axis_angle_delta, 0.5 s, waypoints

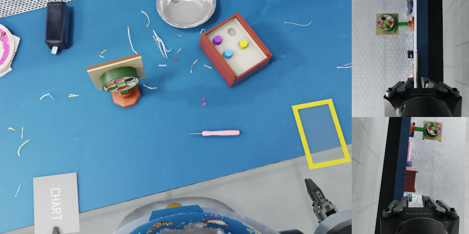R 132 -350 26, 94 34 5, -8 8 99, 30. L 102 305 0, 100 -1 0, 0 0 -100, 18. Camera 80 2 1021, 27 -4 -96, -13 -99 0

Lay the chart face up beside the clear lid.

right position: 4.8 4.3 3.6; rotation: -0.15 -0.38 0.91 14.2; gripper: 3.0
left position: 0.2 -0.2 0.2; rotation: 0.08 -0.12 -0.99 0.3; gripper: 0.0
